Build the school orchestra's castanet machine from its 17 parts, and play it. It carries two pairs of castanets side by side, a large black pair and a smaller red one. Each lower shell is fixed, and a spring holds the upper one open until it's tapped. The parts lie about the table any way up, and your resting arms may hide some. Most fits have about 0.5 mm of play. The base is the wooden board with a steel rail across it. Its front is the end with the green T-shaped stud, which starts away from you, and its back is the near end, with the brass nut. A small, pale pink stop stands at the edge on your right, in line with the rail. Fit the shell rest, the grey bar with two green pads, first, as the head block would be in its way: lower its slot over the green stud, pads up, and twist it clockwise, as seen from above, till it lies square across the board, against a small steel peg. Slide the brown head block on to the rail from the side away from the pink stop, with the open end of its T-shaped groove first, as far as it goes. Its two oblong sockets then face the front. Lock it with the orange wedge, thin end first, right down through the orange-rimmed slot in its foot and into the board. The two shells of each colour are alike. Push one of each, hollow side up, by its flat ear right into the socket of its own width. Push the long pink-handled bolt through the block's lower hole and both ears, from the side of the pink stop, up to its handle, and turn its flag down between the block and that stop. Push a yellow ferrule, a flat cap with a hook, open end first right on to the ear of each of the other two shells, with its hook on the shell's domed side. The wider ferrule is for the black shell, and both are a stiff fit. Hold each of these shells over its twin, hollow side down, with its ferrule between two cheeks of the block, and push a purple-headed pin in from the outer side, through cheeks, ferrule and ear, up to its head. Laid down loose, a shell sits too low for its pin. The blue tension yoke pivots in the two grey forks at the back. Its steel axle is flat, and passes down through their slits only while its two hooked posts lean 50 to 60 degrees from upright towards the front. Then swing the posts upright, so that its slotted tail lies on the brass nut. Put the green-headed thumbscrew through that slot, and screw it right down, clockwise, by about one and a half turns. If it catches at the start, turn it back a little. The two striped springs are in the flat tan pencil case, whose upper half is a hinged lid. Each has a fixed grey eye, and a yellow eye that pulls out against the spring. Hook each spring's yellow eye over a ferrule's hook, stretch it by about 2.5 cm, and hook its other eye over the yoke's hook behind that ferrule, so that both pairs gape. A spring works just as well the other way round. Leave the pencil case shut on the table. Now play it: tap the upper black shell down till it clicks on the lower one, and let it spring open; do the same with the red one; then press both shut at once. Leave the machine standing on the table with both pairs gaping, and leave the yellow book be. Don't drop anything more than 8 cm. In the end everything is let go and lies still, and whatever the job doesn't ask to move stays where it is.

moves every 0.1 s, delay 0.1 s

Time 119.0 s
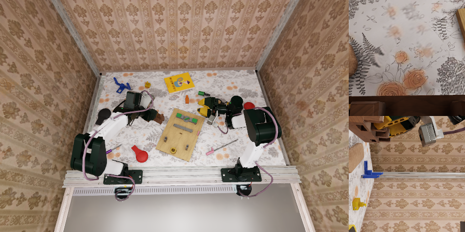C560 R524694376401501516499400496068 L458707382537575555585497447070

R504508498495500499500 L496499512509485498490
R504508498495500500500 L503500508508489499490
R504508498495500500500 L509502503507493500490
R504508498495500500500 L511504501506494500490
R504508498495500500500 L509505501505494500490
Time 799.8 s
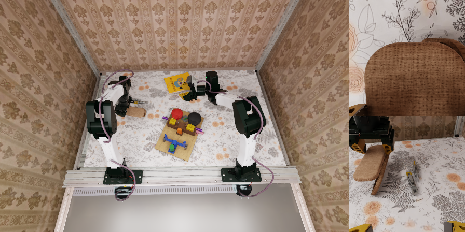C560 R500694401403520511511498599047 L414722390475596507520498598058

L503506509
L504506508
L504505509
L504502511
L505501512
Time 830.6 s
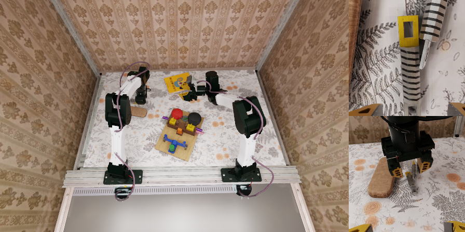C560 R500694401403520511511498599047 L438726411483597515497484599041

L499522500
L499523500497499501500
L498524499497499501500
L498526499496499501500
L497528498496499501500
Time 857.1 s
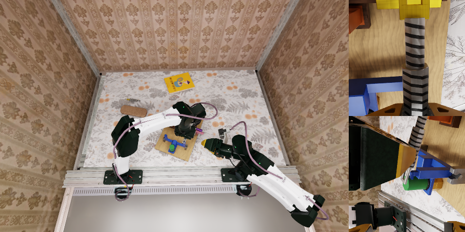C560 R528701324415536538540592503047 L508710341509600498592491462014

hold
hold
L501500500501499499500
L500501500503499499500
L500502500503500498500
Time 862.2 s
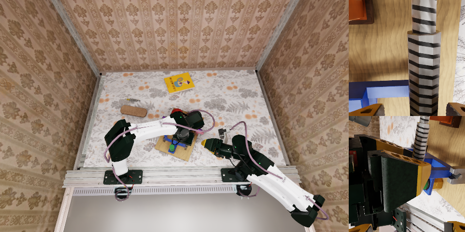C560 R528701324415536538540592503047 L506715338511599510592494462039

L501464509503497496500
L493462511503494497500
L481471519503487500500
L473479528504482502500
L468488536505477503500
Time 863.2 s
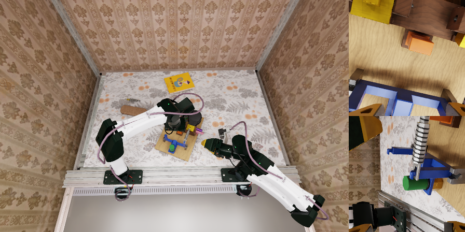C560 R528701324415536538540592503047 L495703351509598519599493492039

L471497531507481504500
L469498532507479505500
L474499527506483504500
L470499531506481505500
L468499533507479505500
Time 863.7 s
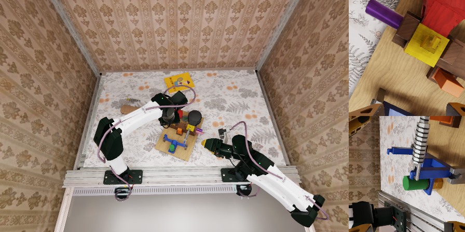C560 R528701324415536538540592503047 L486702360503597525599494514039

L474499528506483505500
L471499531506481505500
L470500534507480505500
L476500529506483505500
L473500534507481506500
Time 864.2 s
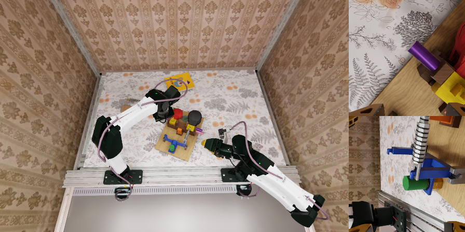C560 R528701324415536538540592503047 L476701368495596529593494536039

L473501537507479506500
L477503532505483506500
L472503534506481506500
L469502536506479507500
L475502531505483506500
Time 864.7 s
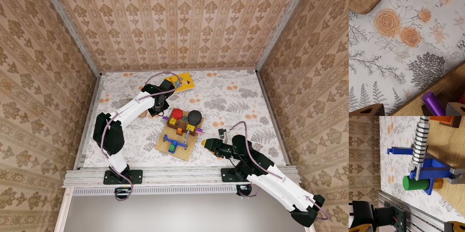C560 R528701324415536538540592503047 L468701377487594532583493555039

L471502533506481507500
L468503533506480507500
L474503529505483507500
L469503532505481507500
L467503533506479508500
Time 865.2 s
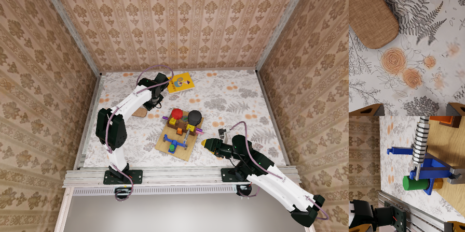C560 R528701324415536538540592503047 L459700387478592533569490572039

L472503528505483507500
L467504530505481508500
L465504532505479508500
L471504529504483508500
L466505529504481509500
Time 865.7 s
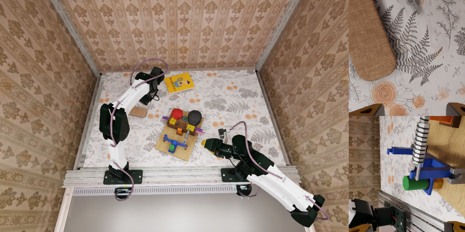C560 R528701324415536538540592503047 L450700397469589534551486585039

L464505528504480509500
L469504525504483508500
L466509524503482509500
L466513524502482509500
L469522524501485508500
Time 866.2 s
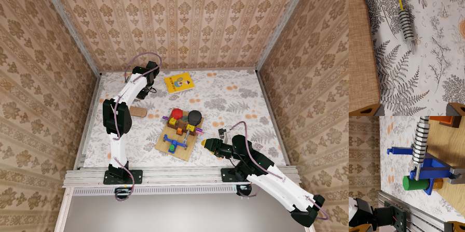C560 R528701324415536538540592503047 L442700406460586532533481593039

L471529518498488507500
L476528511497492506500
L483526510497495505500
L487523509498498504500
L489523509498499504500
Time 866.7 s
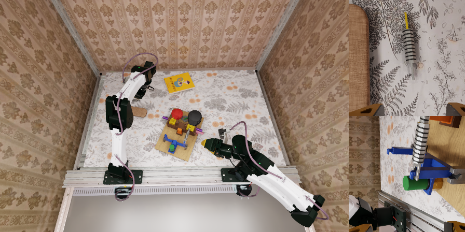C560 R528701324415536538540592503047 L436706410456586525523483596039

L489524509498499504500
L489527507497499504500
L490529505496499504500
L490529504495500504500
L490529504495500504500
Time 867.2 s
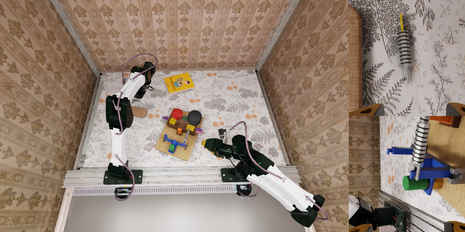C560 R528701324415536538540592503047 L435708411456586526522482596039

L490529504495500503500
L490527503495500503500
L491525502495500503500
L492523502495501503500
L493522502495501503500
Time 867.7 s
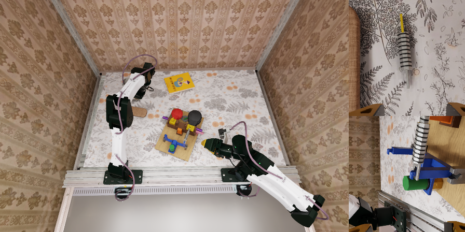C560 R528701324415536538540592503047 L434710412456586526521482596039

L493522501495501503500
L493522501494501503500
L493522501494501503500
L493521501494501503500
L493520501495501503500
L492520501495501503500
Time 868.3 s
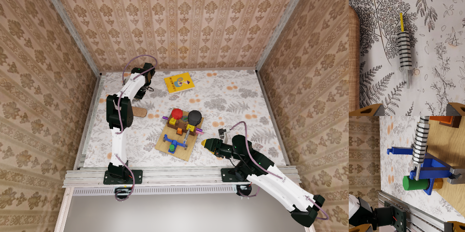C560 R528701324415536538540592503047 L434711412456586526521482596039

L493519501495501503500
L493519501495501503500
L492519501495501503500
L493519501495501503500
L493520501495501503500
L493519501495501503500
L492519501495501503500
L493519501495501503500
L500500500500500500500
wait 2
L497500500
L496500500
L495505501499500502500
L492514501496500503500
L490519502495501504500
L491519501495501504500
L492519501495501504500
L492519501495501504500
L492519501495501504500
L492519501495501504500
L493519501495501504500
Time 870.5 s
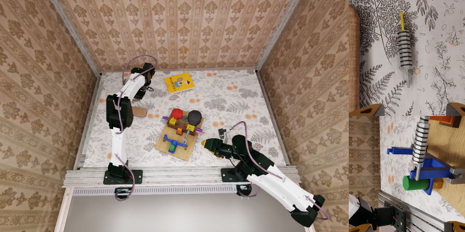C560 R528701324415536538540592503047 L434712412456586525521482596039

L493516501496501504500
L495509501498501503500
L496503502
L496502501
L496502501
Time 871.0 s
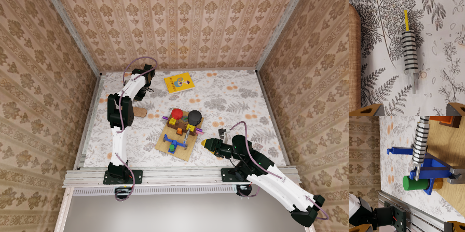C560 R528701324415536538540592503047 L434715412455587523522486597039

L496502501
L496502501
L496502501
L496502501
L496502501
L496502501
L497502500
L498502500
L499502500
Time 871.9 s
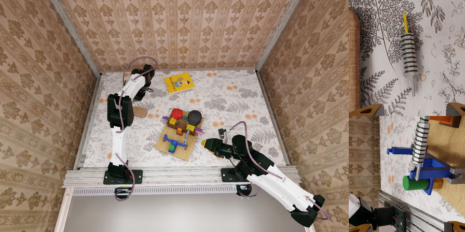C560 R528701324415536538540592503047 L433715413455586523522486596039

L499502500
L499502500
hold
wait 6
L498502500499499498495
L497503500499499496495
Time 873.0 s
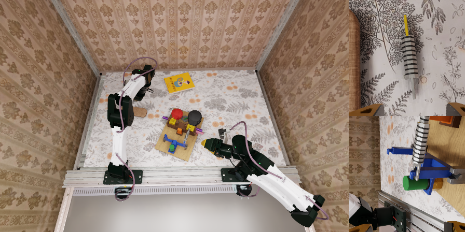C560 R528701324415536538540592503047 L433716413454586523522487597038

L492506502497498489500
L490509503496498483500
L490515505496498479500
L493519507496499477500
L500524508498500481500
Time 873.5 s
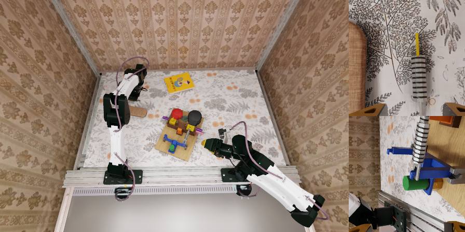C560 R528701324415536538540592503047 L424719413461591517516489598035

L506526508499502484500
L511521507500503488500
L511518506500503491500
L511516506501502492500
L508515505501501493500
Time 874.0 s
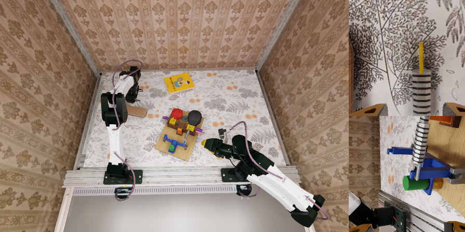C560 R528701324415536538540592503047 L422728415471595514514489598035

L507511504501501494500
L507509504501501494500
L507508504501501495500
L507508503500501495500
L506510502500501495500
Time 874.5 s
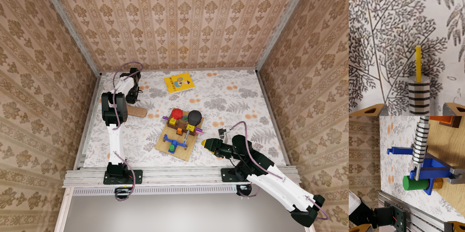C560 R528701324415536538540592503047 L421731416472595515514488598035

L506510502500501495500
L506508502500501495500
L507506503500501495500
L507504502500501495500
L507503502501501494500
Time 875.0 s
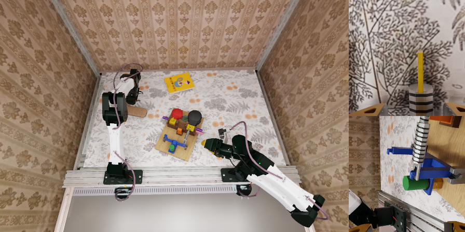C560 R528701324415536538540592503047 L421734416472595515514489598035

L507501502501501494500
L508500501501501495500
L508499502501501495500
L509499502501501495500
L509498502501501495500
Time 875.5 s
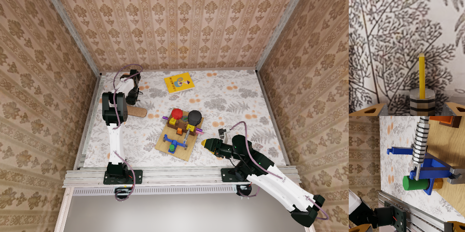C560 R528701324415536538540592503047 L420735416472595515514489598035

L509498501500501495500
L509498501500501495500
L509498501500501495500
L509498501501501495500
L509498501500501495500
L508498501500501495500
L507498501501501496500
L507498501501501496500
L507498501501501496500
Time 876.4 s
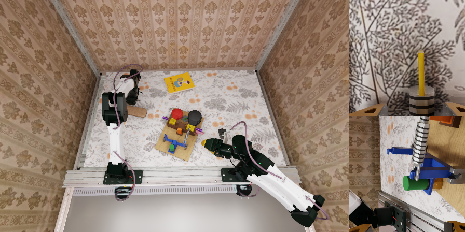C560 R528701324415536538540592503047 L421735416473595515514489598035

L507498501501501496500
L507498501501501496500
L506498501501501496500
L506498501501501496500
L506498501501500496500
L506498501501500496500
L506498501501500496500
L506498501501500496500
L506498501501500496500
L506498501501500496500
L506498501501500497500
L505498501501500497500
L505498501
L505498501
L505498501
L505498501
L505498501
L505498501
L504498501
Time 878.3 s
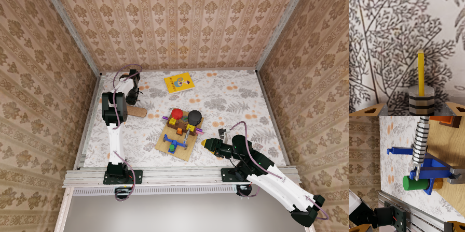C560 R528701324415536538540592503047 L421735416475596515514489598035

L503498501
L503498501
L503498501
L503498501
L503498501501500499465
L503498501500500499465
L501497501500500500486
L499497500500500501486
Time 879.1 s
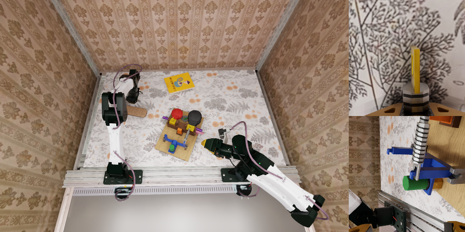C560 R528701324415536538540592503047 L422736416477596515514488598014

L499497500500500501486
L499497500
L500497500
L500497500
L500497500
L500497500
L500497500
L500497500
L499497500
L499497500
L499497500
L500497500
L500497500
L500497500
L499494500
L499491500
L499482500
L500474500
L499465499500501501490
L499459497500502501490
L499458491498507499490
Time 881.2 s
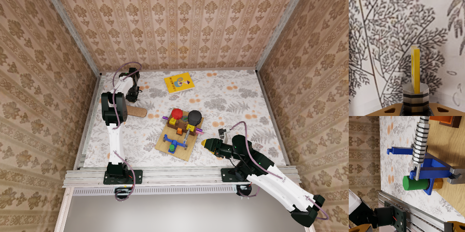C560 R528701324415536538540592503047 L423732416479597514514489598014

L501456486496513498490
L503456482496518496490
L505458480495522494490
L505463477495524492490
L504470474494525492490
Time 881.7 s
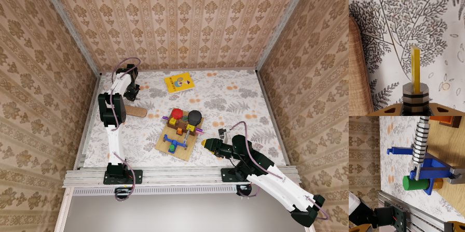C560 R528701324415536538540592503047 L425723411487599510530494595014

L504477472494526491490
L505481470494526491490
L506484469495527490490
L507484470496527490490
L507484471498527489490
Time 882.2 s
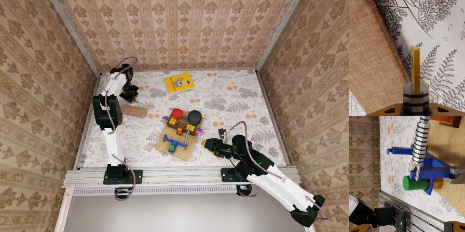C560 R528701324415536538540592503047 L428718403502600504556495583014

L508484472499527488490
L508486471500526487490
L508488472501526487490
L509490472503526487490
L510490473504526486490
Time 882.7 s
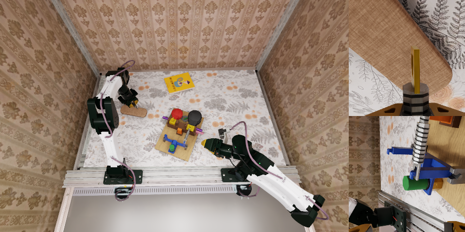C560 R528701324415536538540592503047 L431716394519598498577486563014

L510491474506526485490
L510492477508525484490
L510494477510525484490
L511496479512525484490
L512497481514524483490
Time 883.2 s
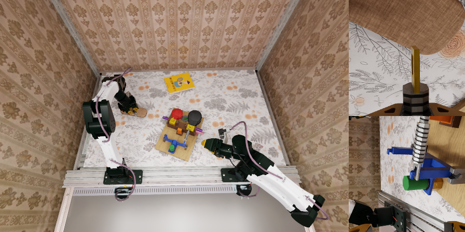C560 R528701324415536538540592503047 L434717383535593492587470539014

L512498482515523483490
L511499483516523483490
L511501483517522482490
L512502483519521482490
L512504482520521482490
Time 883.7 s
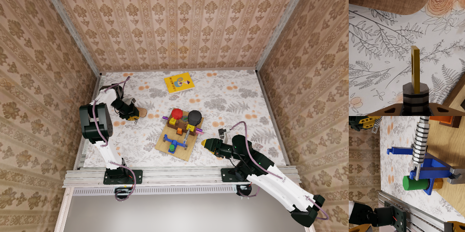C560 R528701324415536538540592503047 L438721374551586491586450512014

L513506483521520482490
L513508484522519482490
L511511488521516484490
L509511493519513487490
L507507499516509490490
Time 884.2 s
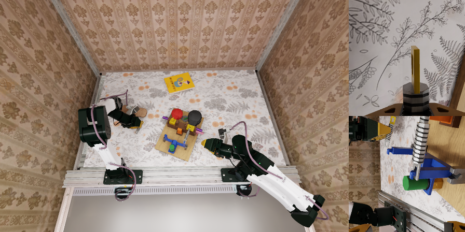C560 R528701324415536538540592503047 L442727364565576491575435486014

L505506502513506492490
L504507503509504494490
L503508502507502495490
L503508501504502496490
L502509499502501496490
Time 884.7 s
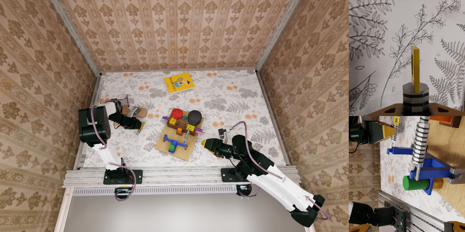C560 R528701324415536538540592503047 L443730364568573496570434473014

L502510498501501496490
L502510497500500496490
L503509497500500496490
L503508498500500496490
L502506498500500497490
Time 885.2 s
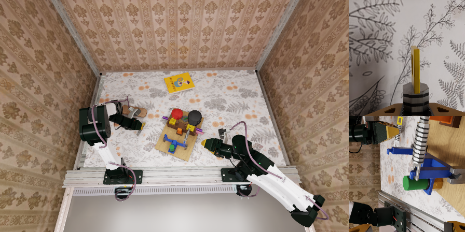C560 R528701324415536538540592503047 L443733365568573497569434471014

L502505497500500497490
L502504496499500497490
L502504496499500497490
L503503496499500497490
L502503496499500497490
L502503496499500497490
L502503496499500497490
L503503496499500497490
L503503496499500497490
L503503496499500497490
L502503496499500497490
L502503496498500497490
